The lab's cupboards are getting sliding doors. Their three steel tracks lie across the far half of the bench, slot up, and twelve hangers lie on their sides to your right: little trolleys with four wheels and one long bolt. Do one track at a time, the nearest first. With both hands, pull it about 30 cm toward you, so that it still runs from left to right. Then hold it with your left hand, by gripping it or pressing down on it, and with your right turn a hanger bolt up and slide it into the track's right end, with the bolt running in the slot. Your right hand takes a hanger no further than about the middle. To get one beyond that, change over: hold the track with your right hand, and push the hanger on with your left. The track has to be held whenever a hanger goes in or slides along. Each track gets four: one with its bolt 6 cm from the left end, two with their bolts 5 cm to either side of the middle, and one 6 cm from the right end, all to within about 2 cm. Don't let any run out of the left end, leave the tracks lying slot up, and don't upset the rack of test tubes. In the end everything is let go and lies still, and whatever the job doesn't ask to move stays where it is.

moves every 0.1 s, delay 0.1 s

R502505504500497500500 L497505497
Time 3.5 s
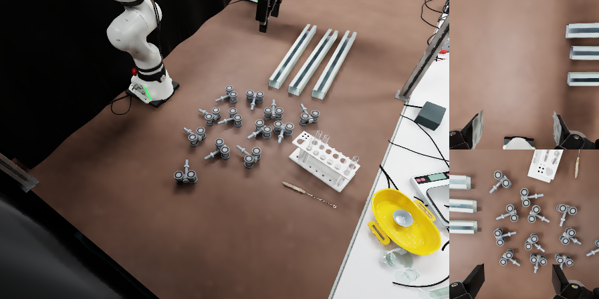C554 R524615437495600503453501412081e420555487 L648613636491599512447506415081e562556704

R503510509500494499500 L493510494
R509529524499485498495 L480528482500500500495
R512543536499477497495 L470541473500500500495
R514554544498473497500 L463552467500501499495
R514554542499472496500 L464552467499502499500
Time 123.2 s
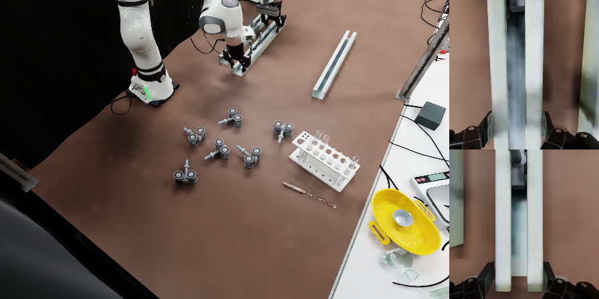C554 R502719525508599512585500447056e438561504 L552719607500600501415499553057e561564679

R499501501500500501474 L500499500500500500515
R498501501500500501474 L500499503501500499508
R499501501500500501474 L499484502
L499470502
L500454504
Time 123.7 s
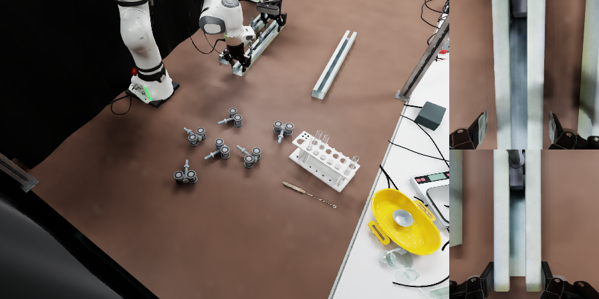C554 R502719525508599512585500447057e438561504 L553713606500600499415501553072e558562683

L499449504
L498457503501499501500
L498466503
L493485493505487499472
L487496484507476498472
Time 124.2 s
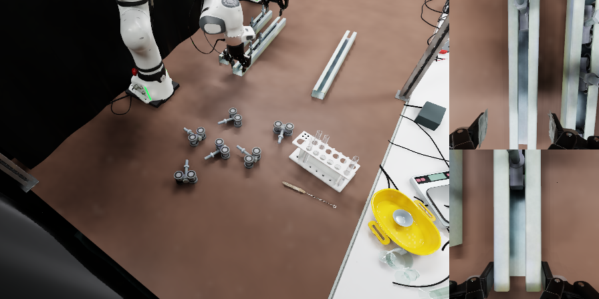C554 R502719525508599512585500447057e438561504 L551693605501600503409500541063e549557695

L481503472510468497476
L489504480508476499486
L487502477510471498495
L479500472512459499500
L473502463515454501500
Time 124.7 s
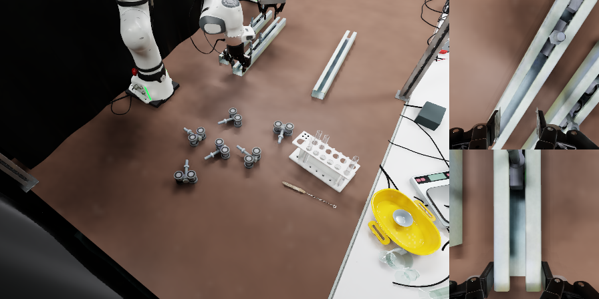C554 R502719525508599512585500447057e438561504 L543694593497598518401500486044e558563681

L475504461515454505500
L477502464513454507500
L477499469510459508500
L478500472508465508500
L487502485504479506500
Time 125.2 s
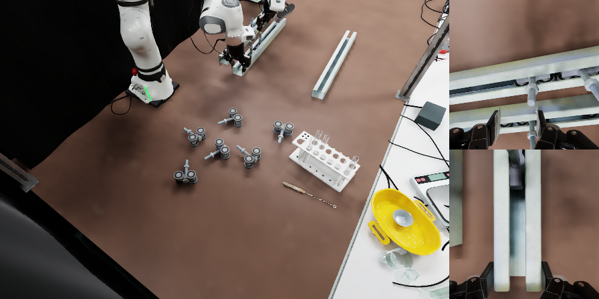C554 R502719525508599512585500447057e438561504 L532695575466591525441500419044e565575664

L494502493501492503500
L497500500
L497499501
L498500501
L498500501
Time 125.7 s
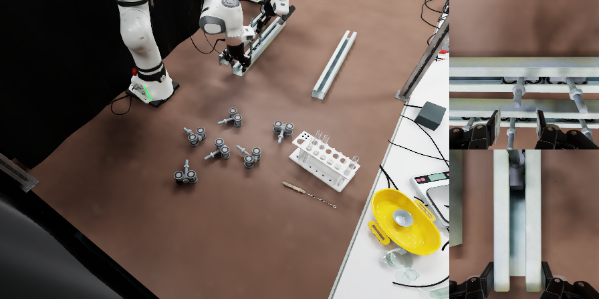C554 R502719525508599512585500447057e438561504 L531695573462590523447500415044e566577662

L498500501
L498500501
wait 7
R499500500 L500505500
L500510500
L500524500
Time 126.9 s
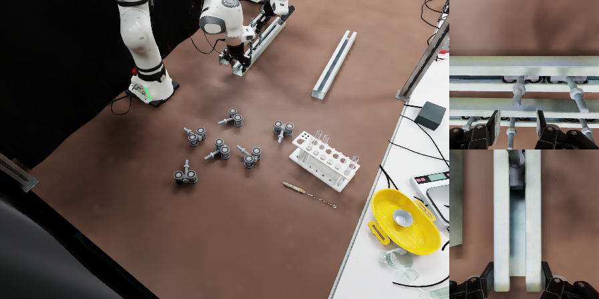C554 R502719525508599512585500447057e438561504 L531697573462590523447500415044e566578661

L500534499
L501531500
L502519501
L506504506
L508501511
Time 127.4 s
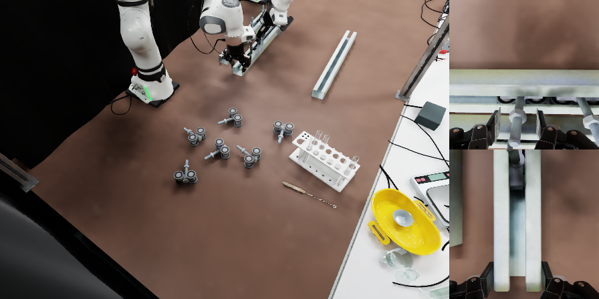C554 R502719525508599512585500447057e438561504 L531708574462590523447500415044e568580659

L516500524
L522499534
L528500545
L529500547
L528500547
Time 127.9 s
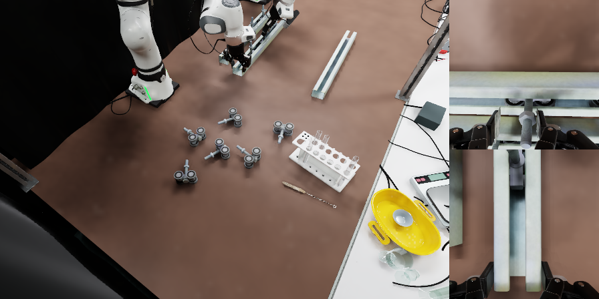C554 R502719525507599512585500447057e438561504 L543708592462590523447500415044e568572669

L528500547
L528500548
L528500548
L526500543
L523500538
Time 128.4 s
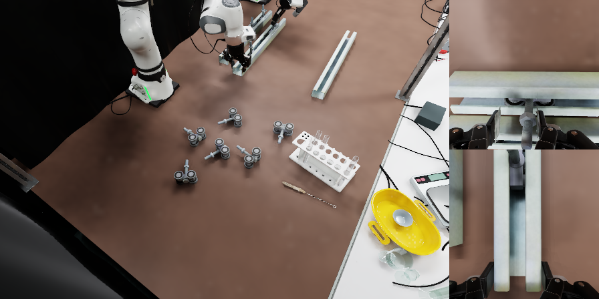C554 R502719525507599512585500447057e438561504 L558708616462590523447500415044e566564682

L513500522
L505500510
hold
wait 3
L500491499
L499481499
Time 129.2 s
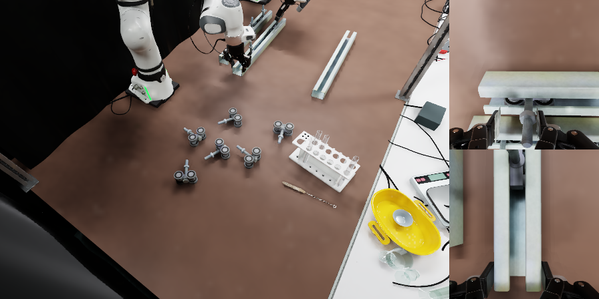C554 R502719525507599512585500447057e438561504 L561708622462590523447500415044e563560688

L498465497
L497457497
L487473480500500499526
L477492465500500498526
L464506447499500497522
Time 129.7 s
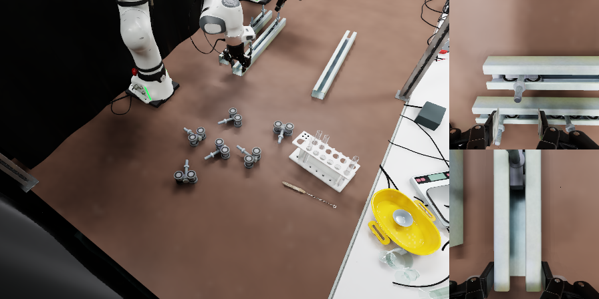C554 R502719525507599512585500447057e438561504 L556693614464590522447500415057e558559690

L463505439498500497513
L463500436498500496500
L462502436499500496500
L462503436499500496500
L463503436499500497500
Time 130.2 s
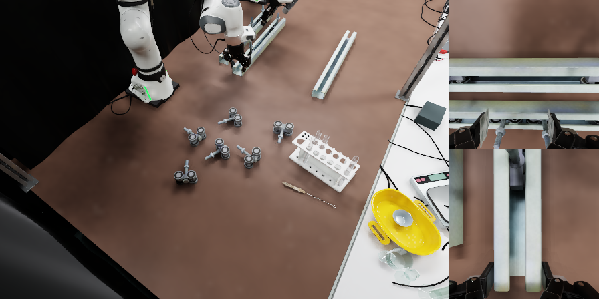C554 R502719525507599512585500447057e438561504 L535695582469593519447499415070e562569672

L465502439499500496500
L467502440499500496500
L478501459
L489500477
L501500493
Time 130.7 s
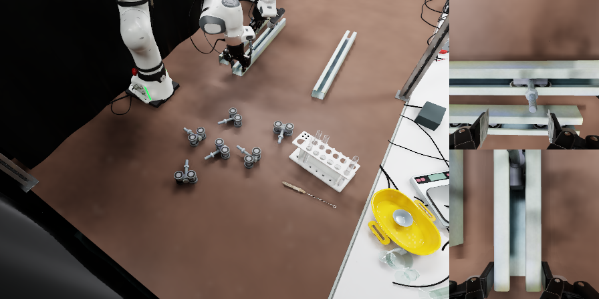C554 R502719525507599512585500447057e438561504 L521696558473595517447500415070e560583655

L501500498
hold
hold
hold
hold
hold
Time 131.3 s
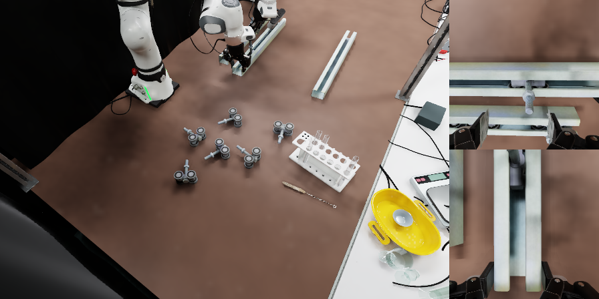C554 R502719525507599512585500447057e438561504 L521696558473595517447500415070e560584654

L500505499
L500510499
L500525499
L501536500
L501532501
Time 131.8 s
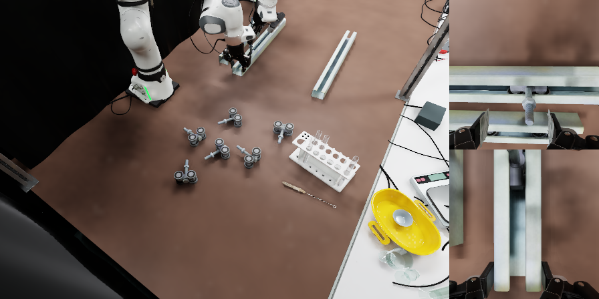C554 R502719525507599512585500447057e438561504 L521707558473595518447501415070e560586652

L502520502
L505504507
L508500512
L516499525
L522498535
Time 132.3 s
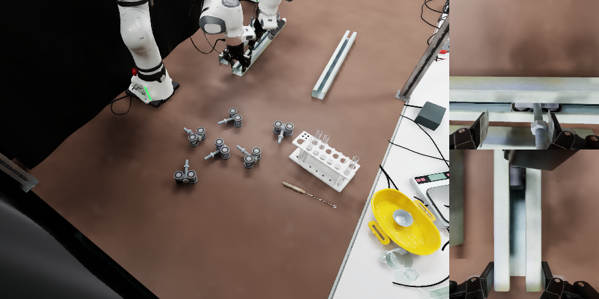C554 R502719525507599512585500447057e438561504 L525710562474595517447501415070e562585653

L528499546
L528499548
L527499548
L527499549
L522499538
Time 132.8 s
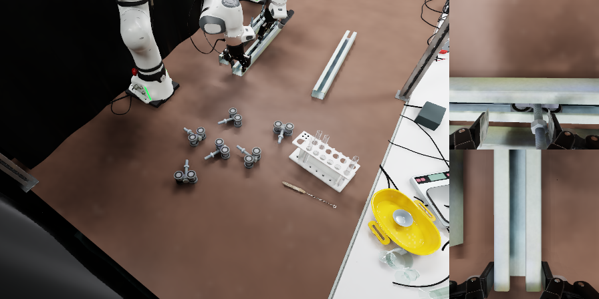C554 R502719525507599512585500447057e438561504 L539710586474595518447501415070e564574665

L516499528
L505499512
L501500505
hold
hold
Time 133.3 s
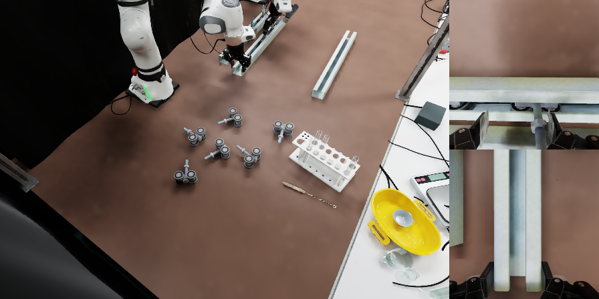C554 R502719525507599512585500447057e438561503 L544709593473595517447500415070e564568673

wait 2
L499490500
L499481500
L499463500
L499454500500501499500
L502468505498513498500
L505488510497525496500
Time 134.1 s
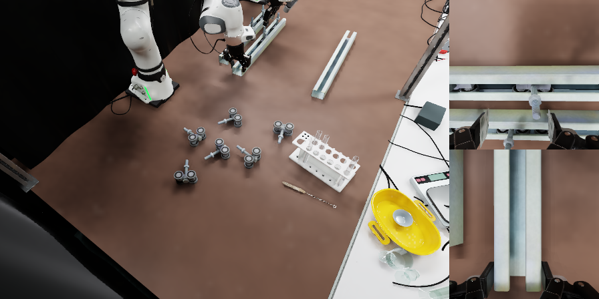C554 R502719525507599512585500447057e438561503 L543693592476596517440499420070e560563680

L509504515495537495500
L512502515493545494500
L513498517491546495500
L513498518490546496500
L513500519489547499500
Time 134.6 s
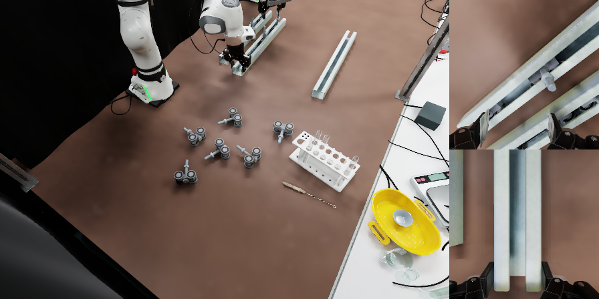C554 R502719525507599512585500447057e438561503 L549694601499599513400500497070e553559689

L513500519490547501500
L510502516491540502500
L508505513493535503500
L504520507496520502500
L503532503498506501500
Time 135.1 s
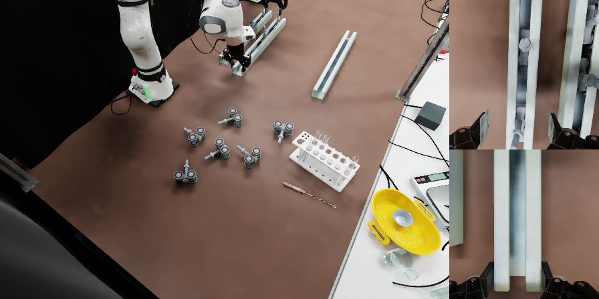C554 R502719525507599512585500447057e438561503 L553697608500600501415500552070e550557695

L500542498
L501545497
L502538497
L502532497
L501517498500500500460
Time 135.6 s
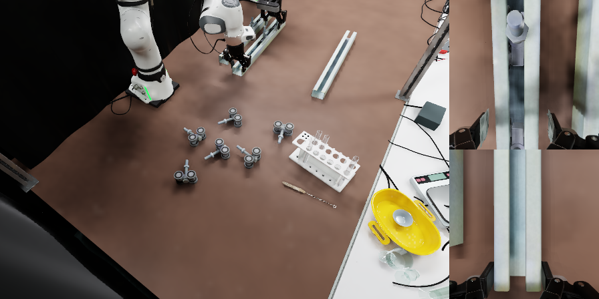C554 R502719525507599512585500447057e438561503 L553718608500600500415500553070e560562682

L501506498500500500460
L501499498500500499464
L500499500500500499473
L500499500500500499473
L500499500500500500473
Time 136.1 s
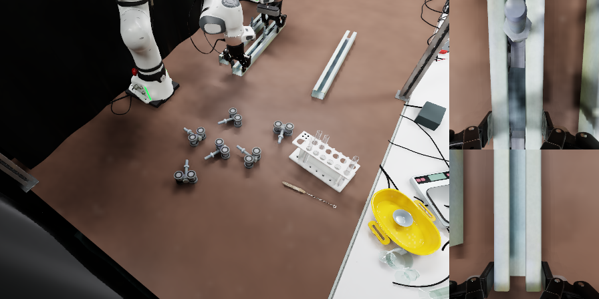C554 R502719525507599512585500447057e438561503 L553720608500600500415500553057e562564679

hold
R501500500500500500516
R501500500500500500516
R501494500500500500516
R500488502500500499508
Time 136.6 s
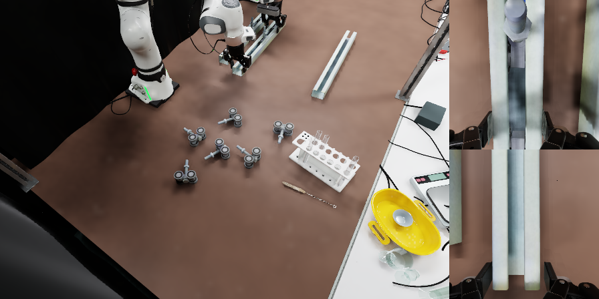C554 R503719524507599512585500447072e435560502 L553720608500600500415500553057e562564679

R499468504
R497454502
R503454485
R508465468
R520486439500499501464
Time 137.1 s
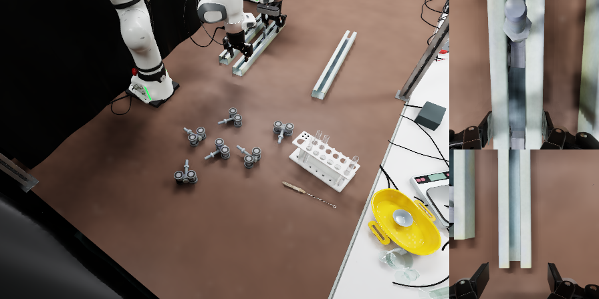C554 R505701518509599512584499446072e422555497 L553720608499600500415499553057e562564679

R527494425500499501464
R531499415500500501468
R531500419500499501478
R531498422501499500488
R532498420
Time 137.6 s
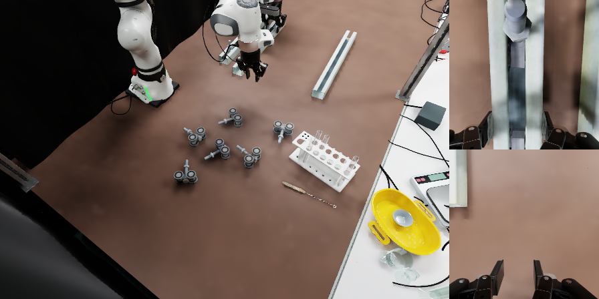C554 R520700475508599511584499447036e430558489 L553719608500600500415499553057e562564679

R527498421502500500500
R523499425503501499500
R492498436507506496500
R464498443511511493500
R438496450512512490500
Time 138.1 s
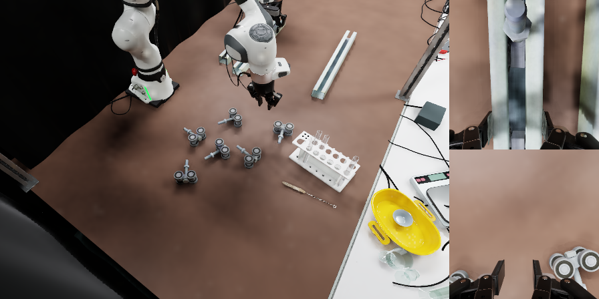C554 R520701435513597518578501438036e439562479 L553719608500600500415499553057e562564679

R434494453512513489500
R432496455511513488500
R434497453510513488500
R435502453509513487500
R436507452509512487500
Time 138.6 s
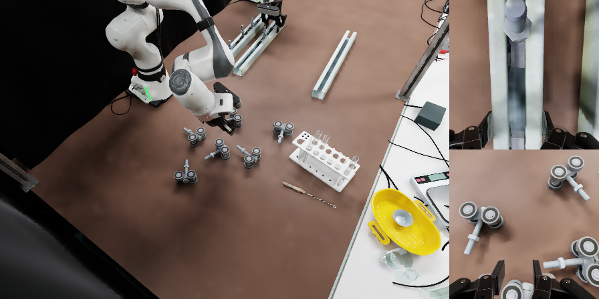C554 R483700407538588529560500420036e428561468 L553719608500600500415499553057e562564679

R447515458507510489500
R460517465505508490500
R487511483502504494500
R500505495501501497500
R509497502
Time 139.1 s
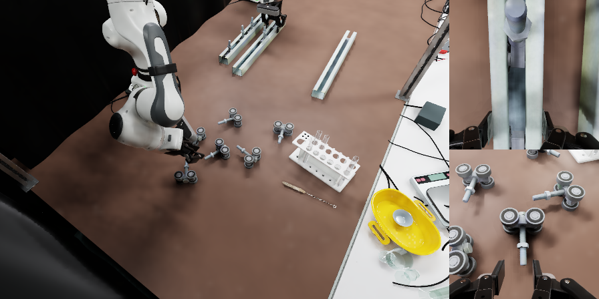C554 R463708392552580530549501413036e428567455 L553719608500600500415499553057e562564679

R507496501
R504497500
R505497501
R506497501
R504497501
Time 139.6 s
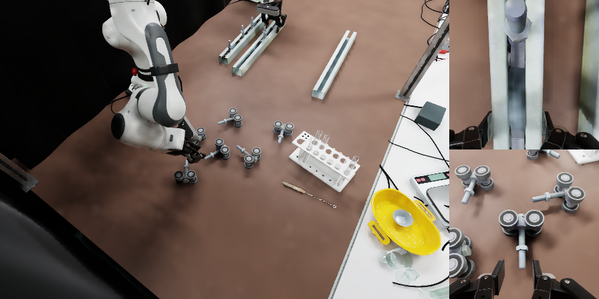C554 R464708392552580530549500413036e429567455 L553719608500600500415499553057e562564679

R502498501
hold
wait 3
R501505501
R503510501
R507525503
